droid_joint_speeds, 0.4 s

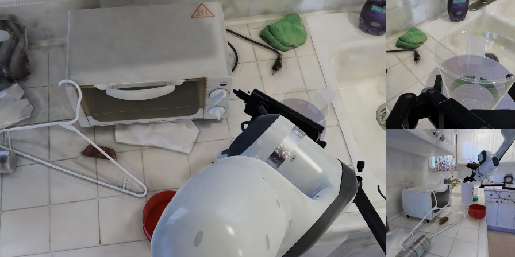R joints -3 12 -27 -125 -157 164 -11, 563 -336 217, 65 -57 -50, -66 -75 0, 80. Camera 129 -67 1076, 46 -6 -89, -12 -99 0

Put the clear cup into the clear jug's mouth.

[0.00, 0.00, 0.00, 0.01, -0.01, 0.01, 0.01, 0.00]
